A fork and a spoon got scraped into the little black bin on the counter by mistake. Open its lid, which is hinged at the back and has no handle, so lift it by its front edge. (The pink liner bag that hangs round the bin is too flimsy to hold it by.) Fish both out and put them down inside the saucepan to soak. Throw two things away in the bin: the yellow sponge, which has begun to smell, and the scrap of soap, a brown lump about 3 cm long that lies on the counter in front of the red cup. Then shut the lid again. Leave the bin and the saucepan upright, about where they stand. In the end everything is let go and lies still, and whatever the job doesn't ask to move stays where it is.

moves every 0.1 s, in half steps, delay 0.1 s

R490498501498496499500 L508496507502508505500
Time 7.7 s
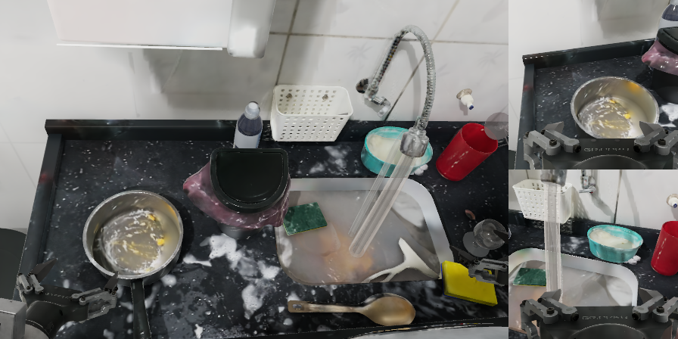C556 R625676337474559576592491539102e632636188 L457683317515558580598498482102e468625170

R480498503496494498500 L516494513503514511500
R470494504496490498500 L528490520506524517494
R469494503496488498500e549478511 L536486522507530520494e431468512
R463494505496486498494e560474515 L538486523506530522492e426466519
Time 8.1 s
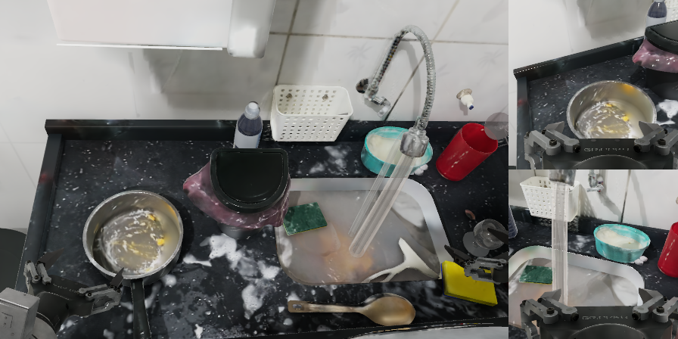C556 R621675337471561574590491543102e636635190 L460681320520557580595509470099e462624172

R458498502495484497494 L535488524506530522495
R455496503492484498493 L537486525508530523493
R454492504494484499500 L535486524508532523495
R455490507496484498495e565476536 L538484526507532520493
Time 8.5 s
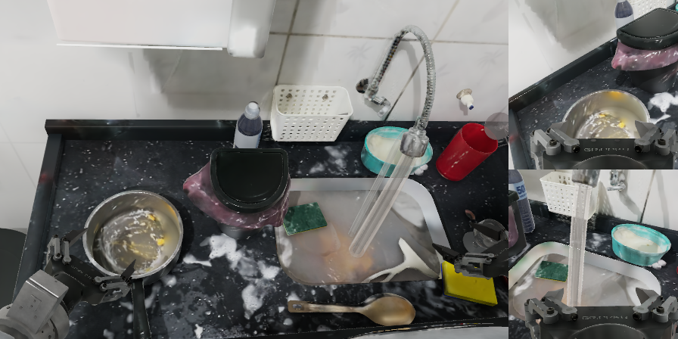C556 R613675337465564568585492552095e647632195 L466679326527557578584526452091e449619177

R457492504495486497500e572468540 L534486526506530522495
R457498499493484496495 L534486526508530523493
R454496500493484496500 L537484525509530521495
R456492505495484497495e590438565 L537486525507530520493
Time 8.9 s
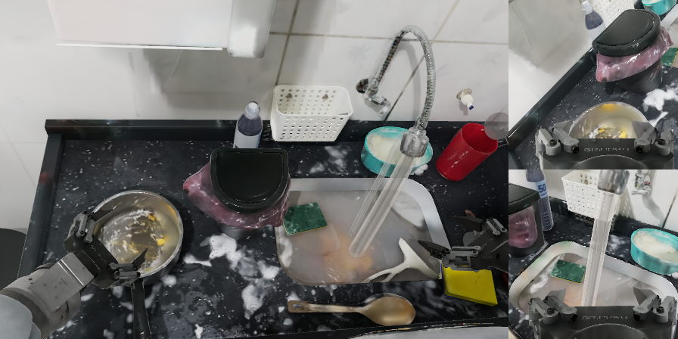C556 R604673338459567562579493560090e659627203 L472676331534558574566541437083e437617185

R456496501493482496500 L537486525506532522495
R457500499491482495494 L535486524508532523493
R459498500493482496500e569438582 L532486525508530523495
R462496502495482493494 L532488525506530522493
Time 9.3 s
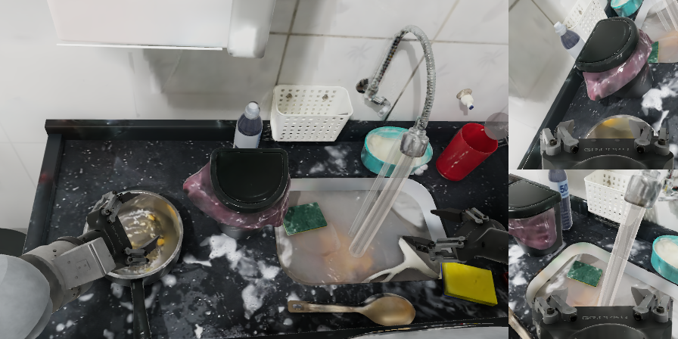C556 R595672338453570553572495569084e675616217 L478672337541560569543554427075e425614196

R462500502495484493500 L534486526508530523495
R460496503495482493495 L531488522508530523493
R460496503495482493500e543428601 L534490521508530523495
R461494504496482491495e534418608 L531492522508530523493
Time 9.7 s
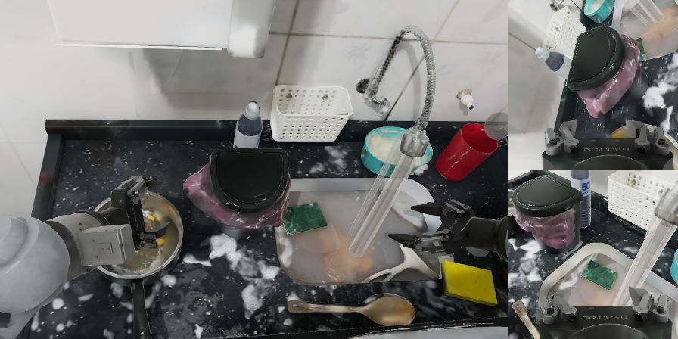C556 R587671338450574545563496578078e684605234 L485669342545563563517563424067e415608211

R462496502496482491500 L531492519506530522500
R461496504496482491494 L535492519506530522494
R463496505496482491500 L540492519508530523500
R464496503495482488494 L545494518508530523495
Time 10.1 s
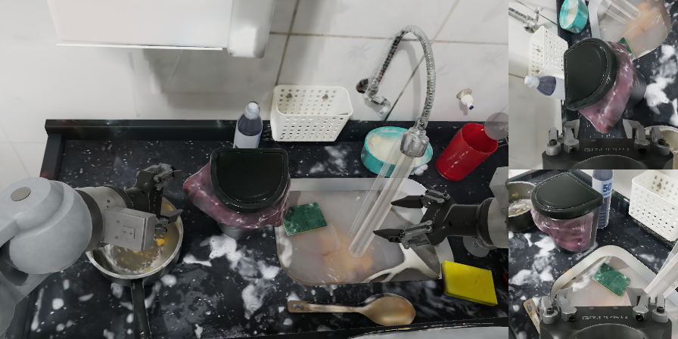C556 R579669338449578536553496585072e689588256 L492667347547568556490567427060e408597228

R466498504495482488500 L546496516507530524500
R479498505499488493500 L527498508504518514500
R482500504498490495500 L522500505503516511500
R477498501496488495500e468434562 L527502506504518514500
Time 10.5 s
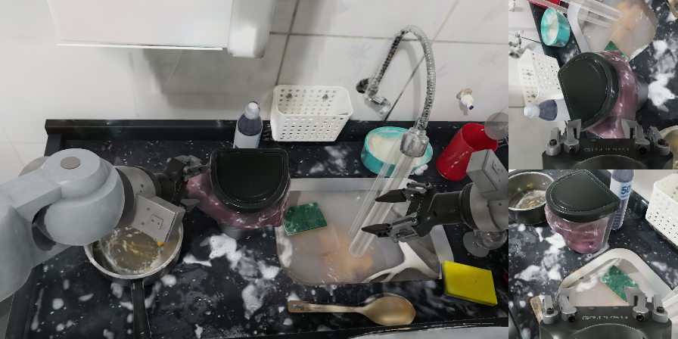C556 R573669338450582528544496590068e686572274 L500665350548571551469568434056e405582245

R477496505498488495500e463426564 L530500507504518514500
R493500505498494495500 L516502504502510508500
R492500502498494495493 L511502504502508508494
R489498503499494497493 L512502502502508508494
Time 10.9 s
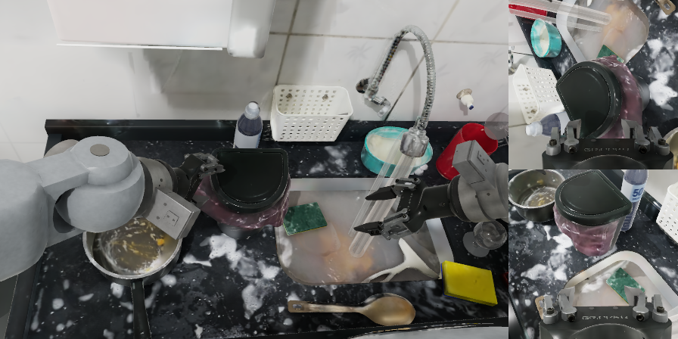C556 R569668338451584524538496592067e680561284 L504665352547574548457567439056e406574255

R487498502499494497495 L514500503503510506500
R490500501e471454527 L512502502502508505500
R490500501499496497500e466450529 L511500504502508505500
R496502503498494495500 L511500504502508505500
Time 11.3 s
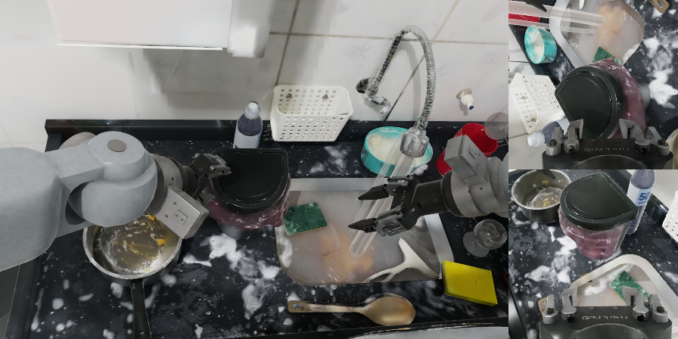C556 R566668338451584521535497594061e676556289 L507665352547575546451566443051e408570261

R494498503499494497500 L511502504502508505500
R494498503 L508500502502504505500
Re486482508
Re487482507
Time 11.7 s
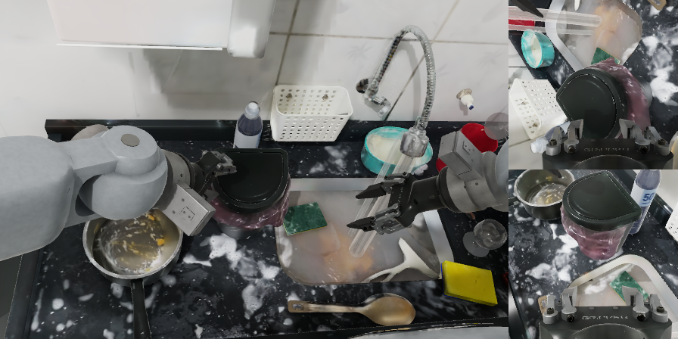C556 R565668338451585519532497595061e673552292 L509665353546576546447565446051e409567265

R504500502
hold
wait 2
L507518504
L512536507500502500500
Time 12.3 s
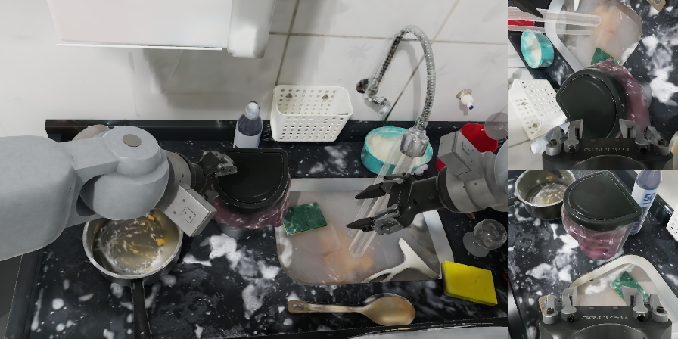C556 R565668338451585519532497595061e672550292 L510665353546576546446564446051e410567266

L511538509
Re488484505 L508530514
Re485480506 L508522514
L507518513
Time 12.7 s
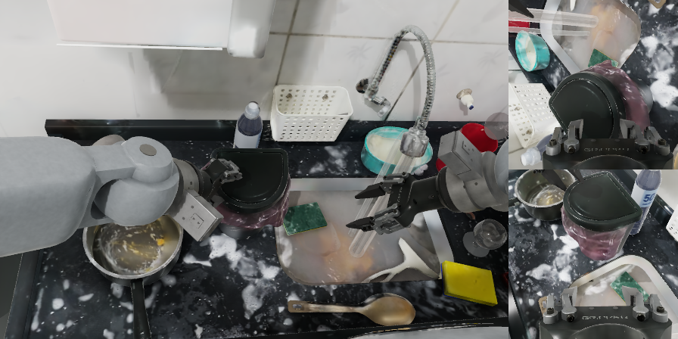C556 R565668338451585519532497595061e671549293 L512672355546576545446565446051e412566273

L504514509
L503512506
L501506503502500496500
L497500501504500493500
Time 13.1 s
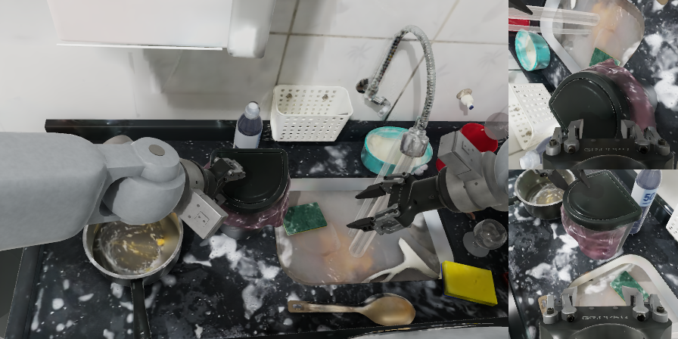C556 R565668338452585519532497595061e670548293 L514674357547576546446565447050e414566277

L496488500507498492500
Re491486504 L498480499509498491500
Re489486503 L502468501511502488500
L503462504512504486500
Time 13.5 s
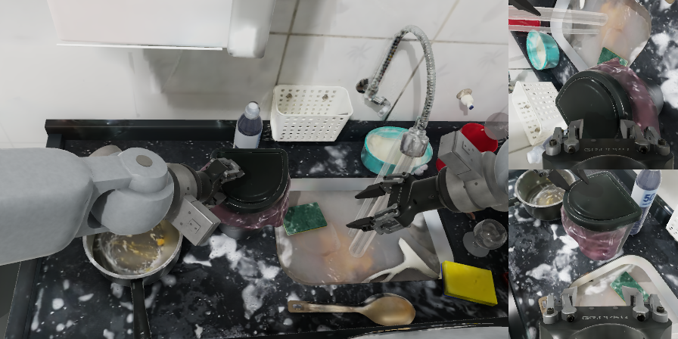C556 R565668338451585519532497595061e669547293 L514671357551571549450571450050e411569271

L502454513516504484500
L502450517517504482500
L499450527516504484500
L499450536515504485500
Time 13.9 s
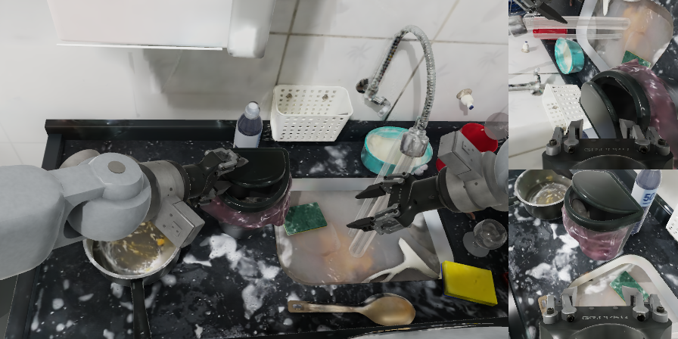C556 R565668338452585519532497595061e669546293 L516661359560559554457581460050e408573262

L497454546514502487500
L496458553510502490500
L495470554507504492500
L496476557508504493500
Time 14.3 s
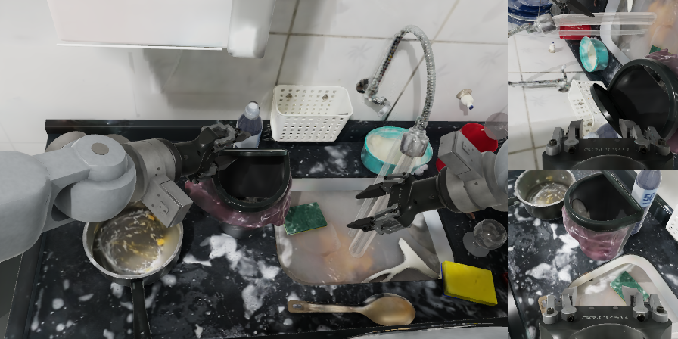C556 R565668338452585519532497595061e669546293 L517652368567549556463587468050e408574261

L492488555507502495500
L493494551505504496500
L492498544
L490500538
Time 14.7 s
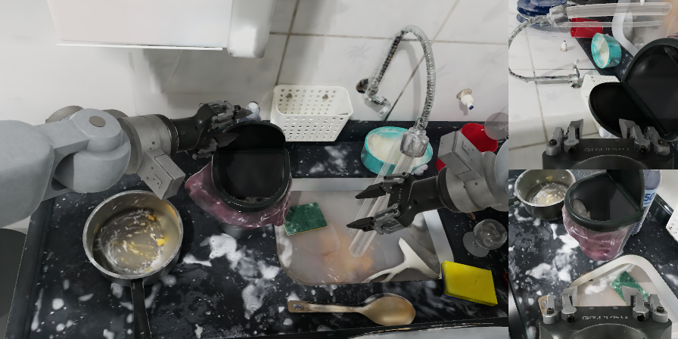C556 R565668338452585519532497595061e668546294 L517649377571544556466590473050e410571268

R487500502499492497500 L495500525
R477498505500484496500 L497500519
R459496512504474493494 L484500500
R449498513505468491494 L469500485
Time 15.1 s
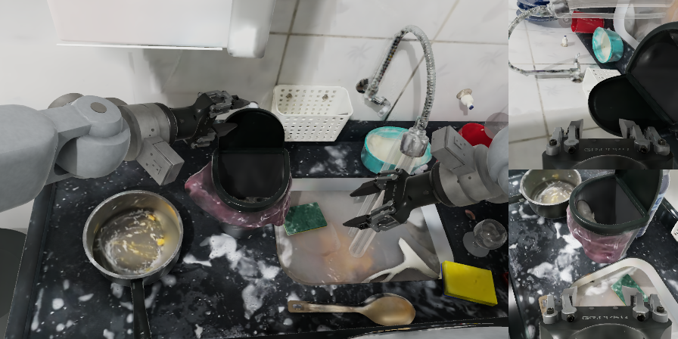C556 R562667339452586516524496597061e664543298 L516649382571544556466590473050e410571270

R444498515503466490493 L451500473
R444498515503466490500 L444498465
R446496516505466491494 L438490468503496504500
R447498517505466491500 L438484472506496510500
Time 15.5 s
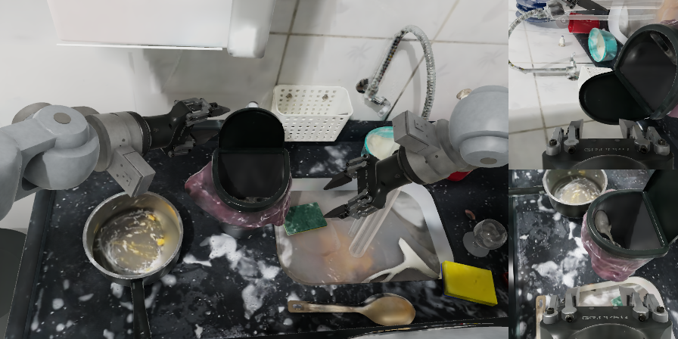C556 R552667341455589507500492600053e650539309 L506650376570544556465590473050e407576258

R448500519503468490494 L441472479510496515500
R450500520503468490500 L441468486512494516500
R445500525504470493494e434506541 L443462487514494517500
R442502530504472493495e437512540 L441464486514496517500
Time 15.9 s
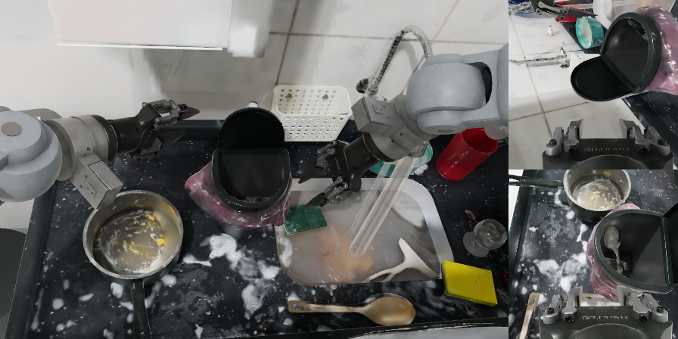C556 R543667345461592499476491597046e636536317 L492645372562548562455586477050e405587240

R462502520502484496500 L467474493509498509500
R468504521504486497495 L471478495509496509500
R469508519503484495500 L464480491509496512500
R463506521503484495500 L463478493509496509500
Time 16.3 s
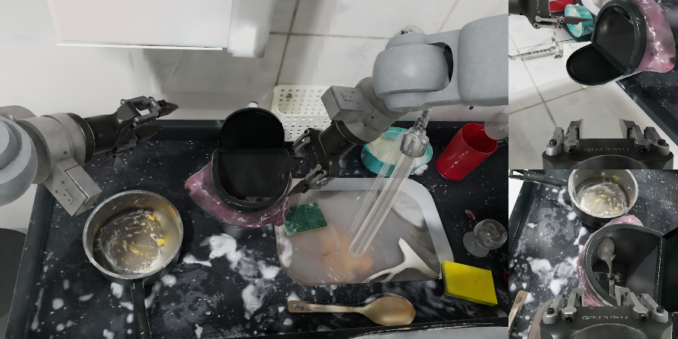C556 R535667349464593496463489592040e627538322 L483640370556550566448583482050e407596230

R479502513501490498500e486520517 L480486496504498505500
R484502512501492498500e498524517 L484488496504500505500
R484504509498492499500 L481488497505500507500
R481502510501492498500 L479488497503498506500
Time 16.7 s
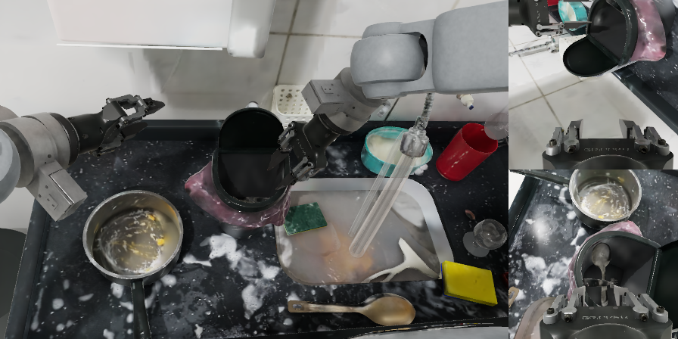C556 R531668352467594495455489589039e622541326 L478638369553550569444581484050e409601225

R484504509501492498500 L483490498503498504500
R486502504501494498500e499522513 L488490498503498504500
R490502506501496498500e507526513 L489492499503498504500
R487502502497496501500 L490492497505500503500
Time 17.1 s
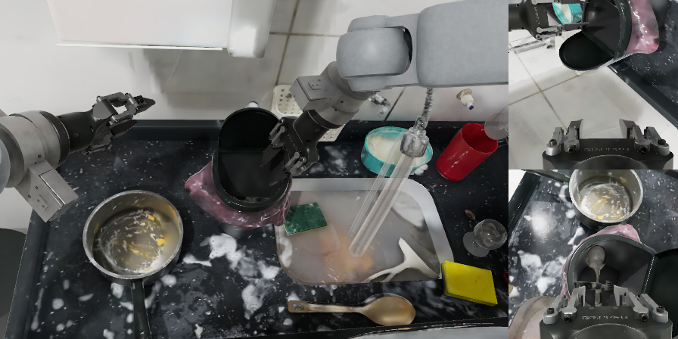C556 R529668354469595494450489586039e619543328 L474636369550551570441579484050e410603222

R490502506498496499500 L488494498
R490502506500494500500 L489494499502498501500
R495500502e505516507 L493494501
Re511514506 L497498501
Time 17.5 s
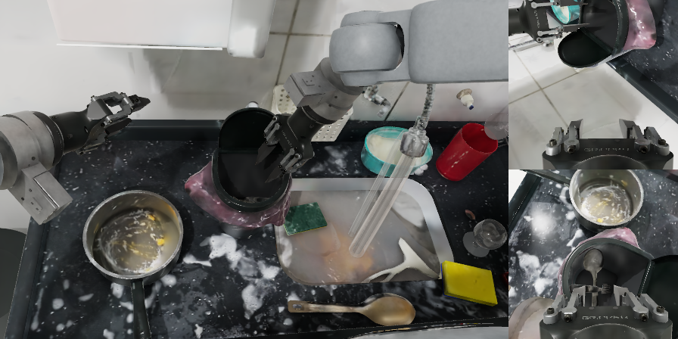C556 R527669356469595493447489584039e618545329 L473635368549551571440578486050e410604221

L500498500
hold
hold
R495514497497496496492
R488526498496492491492
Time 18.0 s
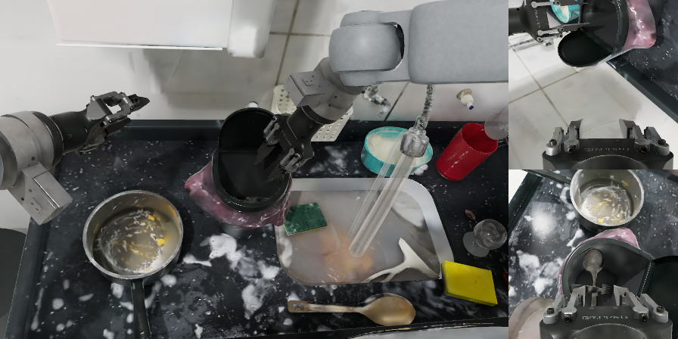C556 R527669356469595492447490584038e618547330 L472635368548550571440578486050e410604221

R476542498493484487488
R472554501493480484492e438562534
R478558502497482485493e449568531
R477552496498488487500
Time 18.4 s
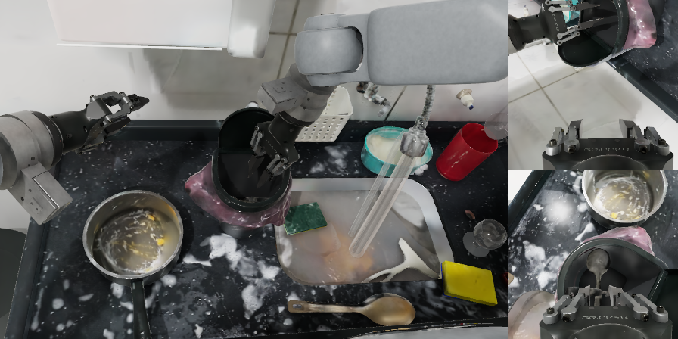C556 R524678355481597486437499578025e608554335 L472634368548550572440578486050e410604221

R488546493501490487500
R494548494504492484500e465546513
R500540496502494488500e485552515
R490530490498496495500
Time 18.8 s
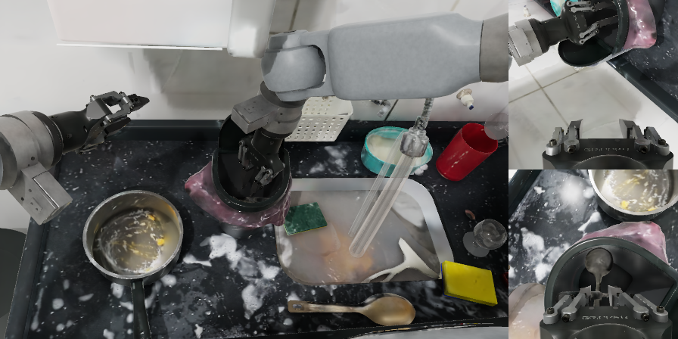C556 R523687354492599486432505573023e599562338 L472634368548550572440579486050e410604221

R493526496500496496500
R496526495503496495500e496538507
R500528496501496494500e501546510
R492526489499498497500
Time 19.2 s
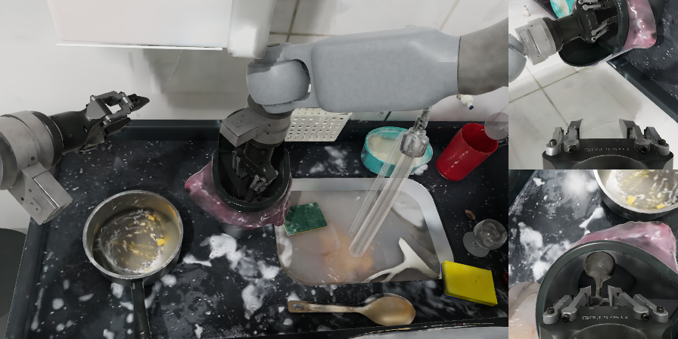C556 R523692354497599487430507571023e597569339 L472634368548550572440579486050e410604221

R496514498501500498478
R496504498501498498478
R498502499501500498487
R498502499500500500491e502508501
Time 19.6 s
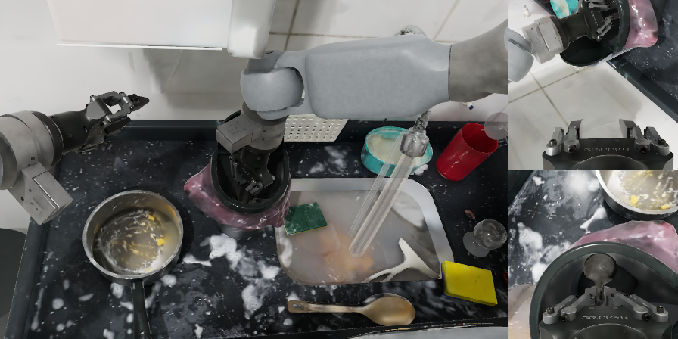C556 R522695353498599487430508571011e597573340 L472634368548550572440579486050e410604221

R501500498500500500491e504508502
R501500498500500500491
R497494496493500508491
R496486495490500515491
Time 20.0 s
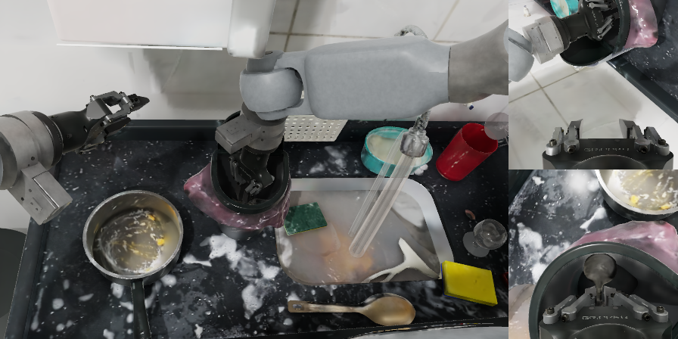C556 R522694353497599486429508570011e598574340 L472634368548550572440579486050e410604221

R493478496485500524491
R489474491483500532491e579542502
R489468491483500534491e585546499
R486464488484500537491
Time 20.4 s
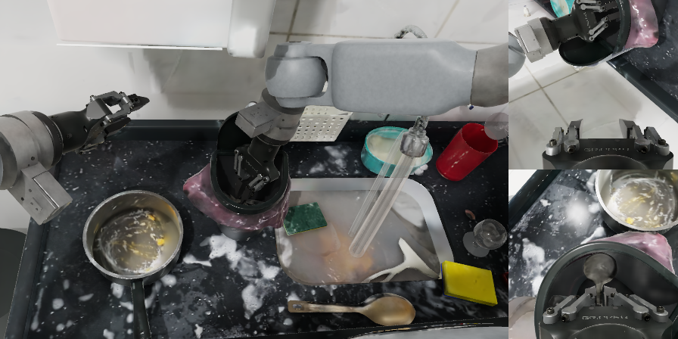C556 R519690351480595476428502569011e609577340 L472634368548550572440579486050e410604221

R484440491491500534491
R488420498497500530491
R486396501506498526491
R488384505512500520491
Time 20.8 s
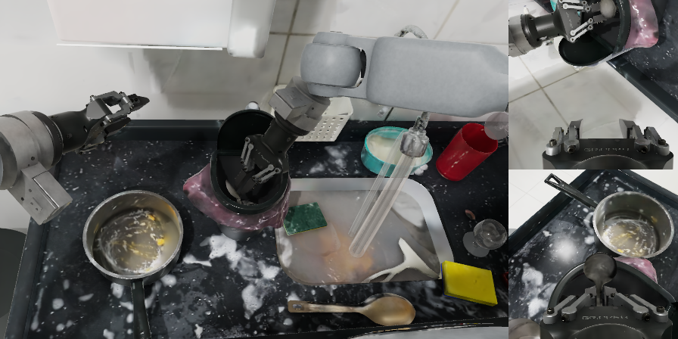C556 R516678349459586470428490569011e623579338 L472634368548550572440579486050e410604221

R490378501513500514491
R493380501515498510491
R493380501515498510491
R493380501515500510491
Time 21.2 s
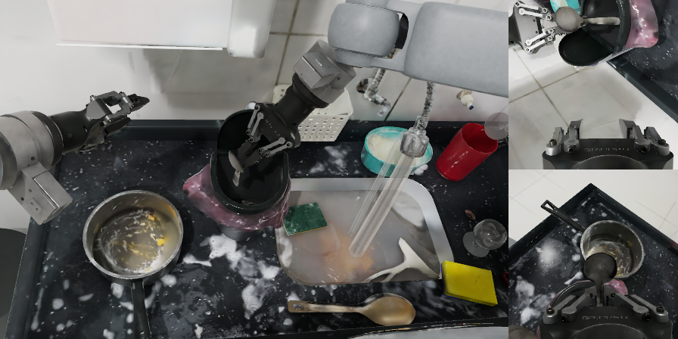C556 R513654349451584477430477567011e631570334 L472634368548550572440579486050e410604221

R496426503511500506491
R499474502
hold
hold
